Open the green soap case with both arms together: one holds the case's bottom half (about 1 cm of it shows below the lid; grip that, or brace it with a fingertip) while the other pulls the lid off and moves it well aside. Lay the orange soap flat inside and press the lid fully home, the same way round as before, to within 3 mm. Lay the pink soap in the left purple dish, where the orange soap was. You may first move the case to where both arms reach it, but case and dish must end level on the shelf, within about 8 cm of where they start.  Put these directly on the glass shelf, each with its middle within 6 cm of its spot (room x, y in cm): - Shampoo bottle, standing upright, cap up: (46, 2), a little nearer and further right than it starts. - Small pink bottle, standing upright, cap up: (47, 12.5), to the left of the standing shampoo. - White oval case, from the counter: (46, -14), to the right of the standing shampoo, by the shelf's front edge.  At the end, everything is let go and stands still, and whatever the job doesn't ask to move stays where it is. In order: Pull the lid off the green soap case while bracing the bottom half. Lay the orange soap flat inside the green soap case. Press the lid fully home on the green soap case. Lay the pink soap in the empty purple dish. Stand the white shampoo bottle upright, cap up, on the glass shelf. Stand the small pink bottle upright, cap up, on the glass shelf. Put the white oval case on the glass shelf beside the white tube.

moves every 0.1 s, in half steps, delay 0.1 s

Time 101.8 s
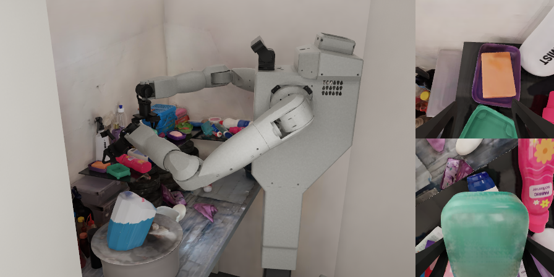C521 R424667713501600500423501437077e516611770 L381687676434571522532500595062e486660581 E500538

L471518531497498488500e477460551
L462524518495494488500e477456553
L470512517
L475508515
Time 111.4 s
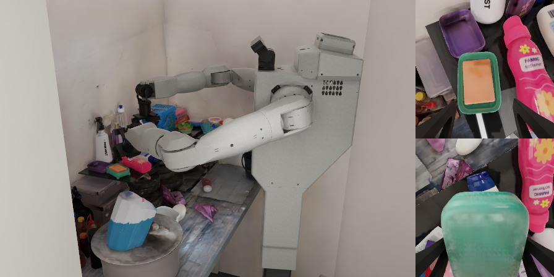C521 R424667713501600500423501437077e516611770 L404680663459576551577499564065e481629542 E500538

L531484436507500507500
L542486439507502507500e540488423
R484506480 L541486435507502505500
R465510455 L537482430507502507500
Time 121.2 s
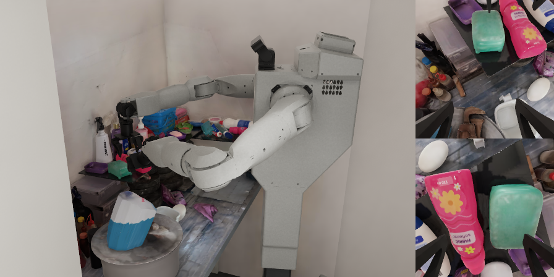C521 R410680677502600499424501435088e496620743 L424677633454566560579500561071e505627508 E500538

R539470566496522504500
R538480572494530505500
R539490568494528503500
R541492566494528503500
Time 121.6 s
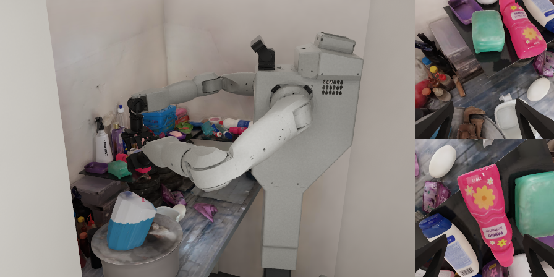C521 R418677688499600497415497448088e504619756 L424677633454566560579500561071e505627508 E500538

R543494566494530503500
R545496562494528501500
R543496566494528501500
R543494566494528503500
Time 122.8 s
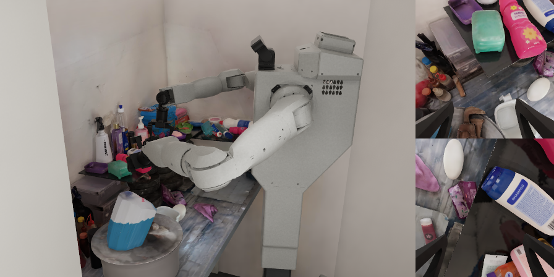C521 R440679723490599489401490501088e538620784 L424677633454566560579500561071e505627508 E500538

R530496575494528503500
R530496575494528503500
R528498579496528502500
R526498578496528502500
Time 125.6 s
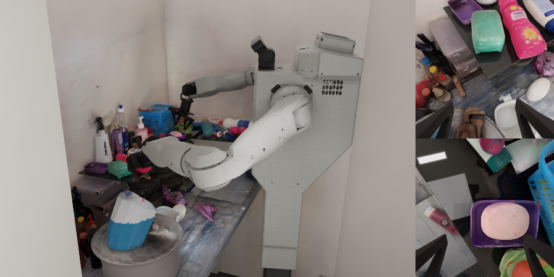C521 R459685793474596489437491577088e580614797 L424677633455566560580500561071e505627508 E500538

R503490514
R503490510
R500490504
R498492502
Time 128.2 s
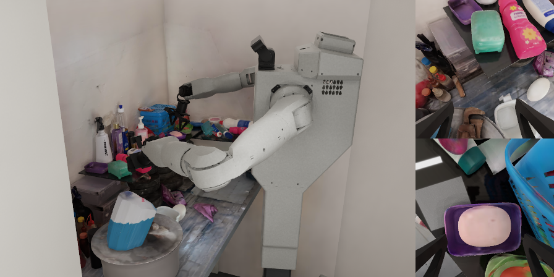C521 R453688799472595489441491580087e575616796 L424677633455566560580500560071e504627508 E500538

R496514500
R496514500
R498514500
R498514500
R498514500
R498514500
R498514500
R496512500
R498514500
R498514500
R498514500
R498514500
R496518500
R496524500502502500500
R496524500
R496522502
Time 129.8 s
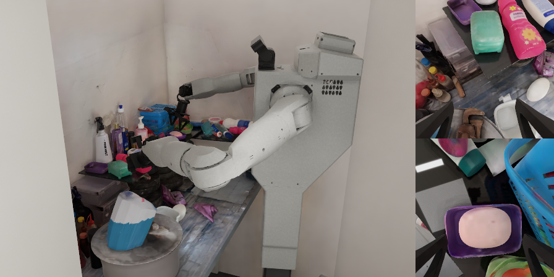C521 R453688799471595488441492581087e575616796 L424677634455566560580500560071e504627508 E500538

R498522504
R498522502
R498522502
R498522502
R498522504
R498522504
R498522502
R498522504
R500522504
R500522504
R498522502
R502506502501506510500
R504490500498512520500
R508498503498508514500
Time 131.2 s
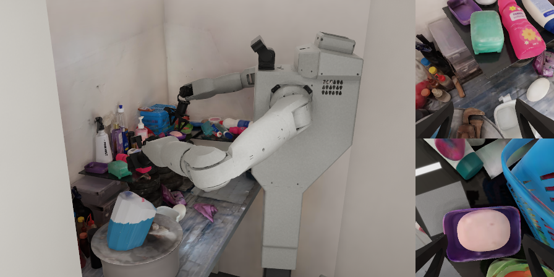C521 R452689798466593489444489582087e576616796 L424677634455566560580500560071e504627508 E500538

R511502505
R501508508
R496510502
R496506500
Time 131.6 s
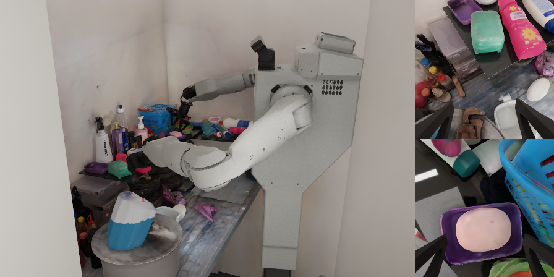C521 R453690799462592489447488584088e579615797 L424677633455566560580500560071e504627508 E500538

hold
hold
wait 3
R500506498500500502500
R500512500
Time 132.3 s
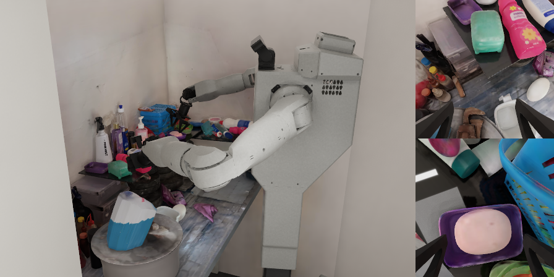C521 R452691799461592489446487584088e579616796 L424677633455566560580500560071e504627508 E500538

R502516498498500500500
R502516498
R500514500498500502500
R500514500
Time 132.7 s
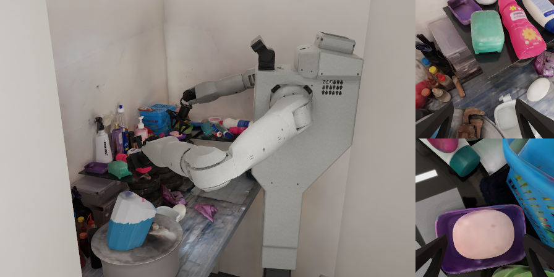C521 R452694799461591488446487583088e578616796 L424677633455566560580500560071e504627508 E500538

R502512500
R502506502
hold
hold
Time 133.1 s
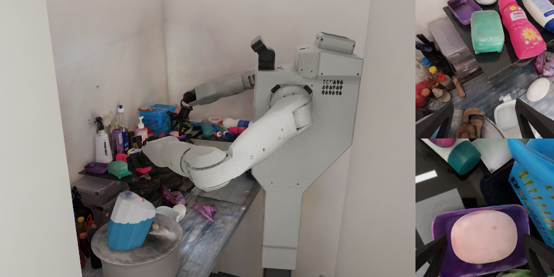C521 R452696799460591488446487583088e578617796 L424677633455566560580500560071e504627508 E500538

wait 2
R500504500
R500510500
R500512500
R500516500
R500516500
R500512500
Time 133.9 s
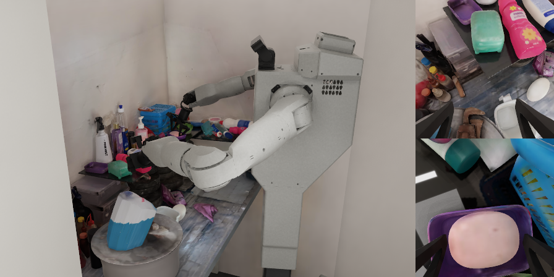C521 R452698800460591488447487584088e578617796 L424677633455566560580500560071e504627508 E500538

R502506498498500500495
R500502498498500500495
R502500500500500500495
hold
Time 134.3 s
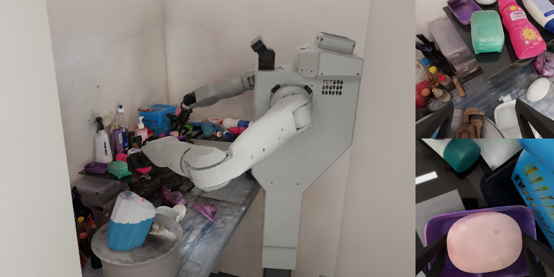C521 R452699799460591487447488584083e577618796 L424677633455566560580500560071e504627508 E500538

hold
hold
R502500500500500500495
R500500500500500500495
R500500500500500498495
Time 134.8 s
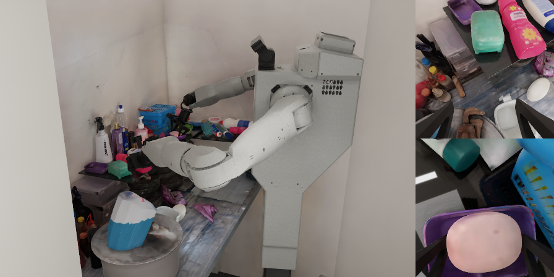C521 R452699800460591488447488584082e577618796 L424677633455566560580500560071e504627508 E500538

R502500500500500498505
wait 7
R502484498
R504468498
R509454493
R513446491
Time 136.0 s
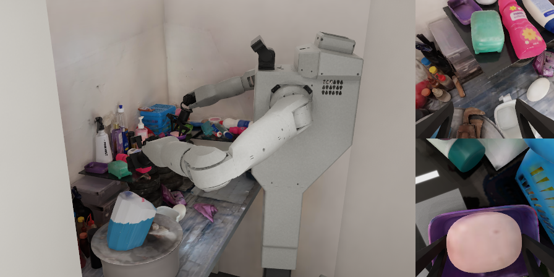C521 R453699798462591486446490583081e578617796 L424677633455566560580500560071e504627508 E500538

R522428480
R530416465
R520430448504492502500
R502446441508484501500
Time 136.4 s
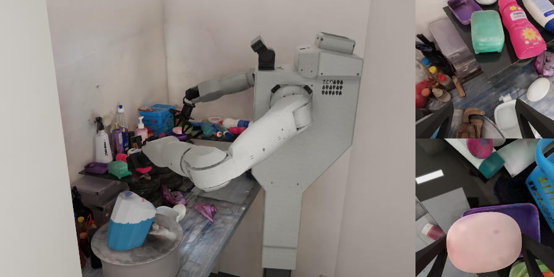C521 R458688791463592486445490583081e583614797 L424677633455566560580500560071e504627508 E500538

R493466454508484501500
R481474438504480500500
R475478436508476497500
R469478435510476497500
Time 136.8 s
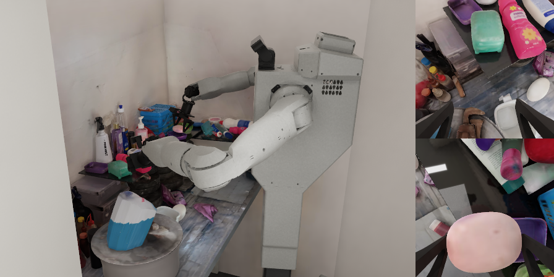C521 R459684781467593486435488575081e583613797 L424677633455566560580500560071e504627508 E500538

R466476425508474499500
R468476427508474499500
R470478431508474499500
R470480431508476497500
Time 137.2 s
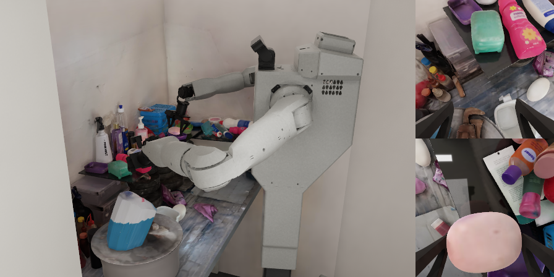C521 R454682768473595486423487562081e574616796 L424677633455566560580500560071e504627508 E500538

R470482429508476497500
R470482429508476497500
R468482427508478499500e444518484
R466482427508478499500e442520482
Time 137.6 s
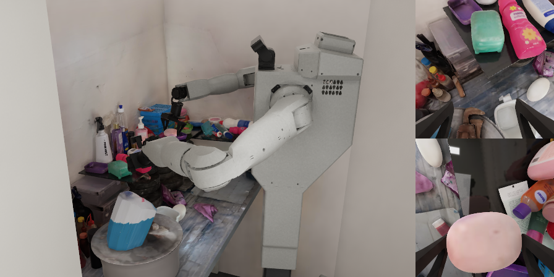C521 R449681755479597487413487548081e564618794 L424677633455566560580500560071e504627508 E500538

R466484427506480499500
R476502426506482495500
R468490429508484499500
R462482430508486501500
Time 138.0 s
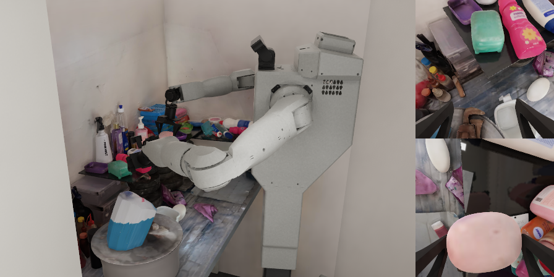C521 R445681741483598489407488535081e553621790 L424677633455566560580500560071e504627508 E500538

R456476430506488503500
R458482430506492503500
R460490432508492501500
R475490454504494500500
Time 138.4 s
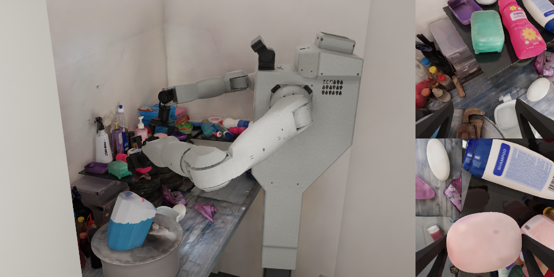C521 R438679728484598493405487528081e541622785 L424677633455566560580500560071e504627508 E500538

R471486455504496502500
R465486452504498504500
R455486440507498505500
R470488447
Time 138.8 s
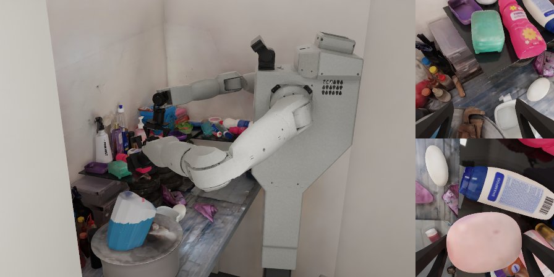C521 R433679719485599496404486525081e532623780 L424677633455566560580500561071e504627508 E500538

R470490445504496502500
R464490448506500501500
R453488441507502505500e445510454
R468486447e460512464
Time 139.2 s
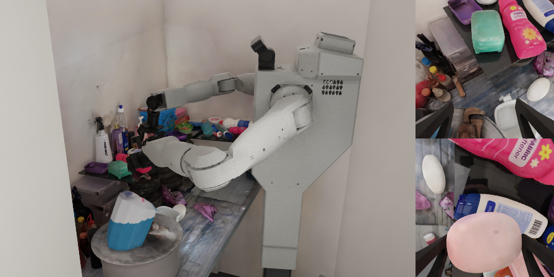C521 R427680709485599500404485524081e523623773 L424677633455566560580500561071e504627508 E500538

R470490445502498504500
R466498447
R457496440506502503500
R468490447
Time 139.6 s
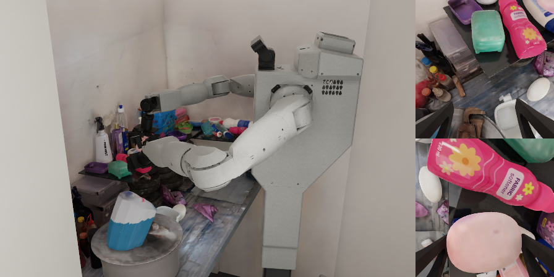C521 R421680699484599503404484524081e514626765 L424677633455566560580500561071e505627508 E500538

R466484445504500504500
R458488448504504504500
R446500443506506503500e461576414
R450528431506506497500e454558402
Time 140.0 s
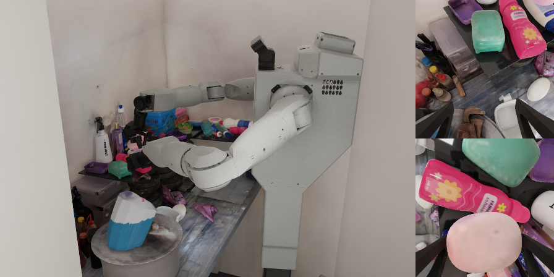C521 R413674691479598507405478524081e507632755 L424677633454566560580500561071e505627508 E500538

R447526421504504498500e449536401
R447502439502504502500
R438492466502508504500
R424486486502514504500
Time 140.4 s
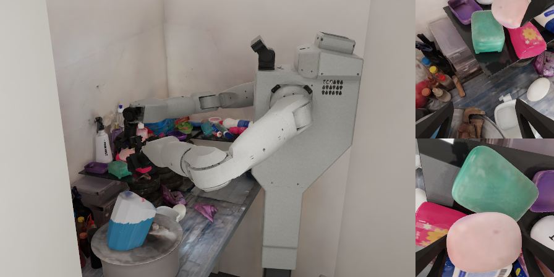C521 R405682678483598510405481525081e499640738 L424677633455566560580500561071e504627508 E500538

R429488493505514506500
R433492491504512504500
R434494485502510504500
R432494489502512504500
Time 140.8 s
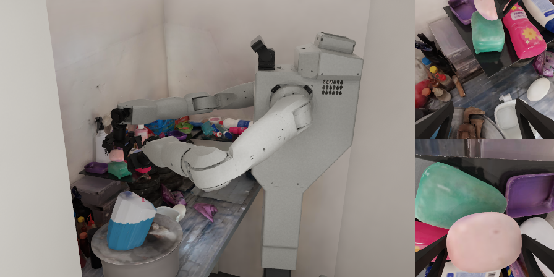C521 R393682677484598515408479534081e493638727 L424677633455566560580500561071e505627508 E500538

R459488494500506504500
R464488498500506504500
R466490500500506502500
R462492506502506504500e484478463
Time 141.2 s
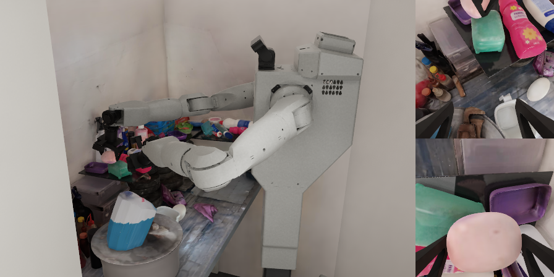C521 R385683675484597517410478539081e489637717 L424677633455566560580500561071e505627508 E500538

R470488497502504504500
R475486495
R477488494500502502500
R478492500
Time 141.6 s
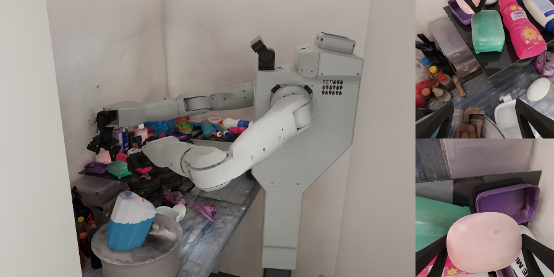C521 R380683676484597519412477541081e487634711 L424677633455566560580500561071e505627508 E500538

R478490502500504502500
R478490500
R484488498
R490488497
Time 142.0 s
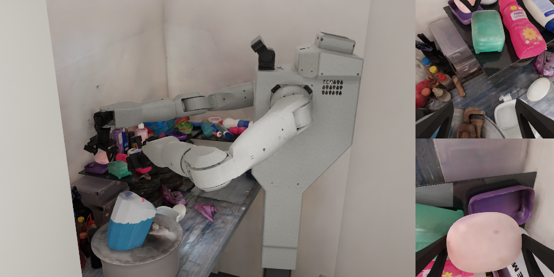C521 R377684676484597520413477543081e486633706 L424677633455566560580500561071e505627508 E500538

R494488501
R494488505
R494488505
R494488505
R494488505
R494488505
R494490503
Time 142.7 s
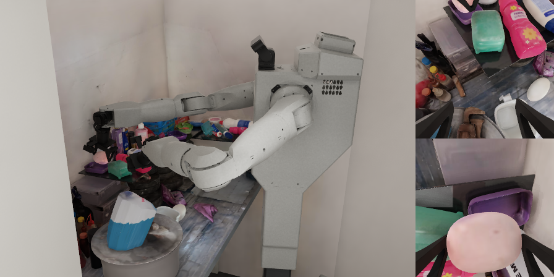C521 R377683675484597520413477543081e486633705 L424677633455566560580500561071e505627508 E500538

R496494500
hold
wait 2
R475514511500494500500
R456530517500486500500
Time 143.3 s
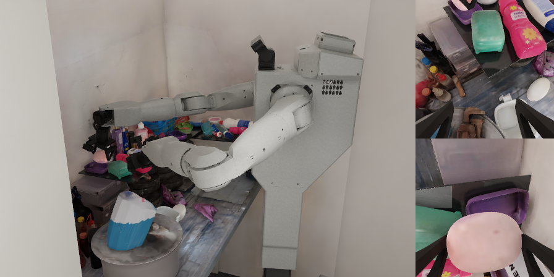C521 R375683676483597519412476542081e485632704 L424677633455566560580500561071e505627508 E500538

R465526512500490500500
R480524500500492498500
R480520502500492500500
R481516508
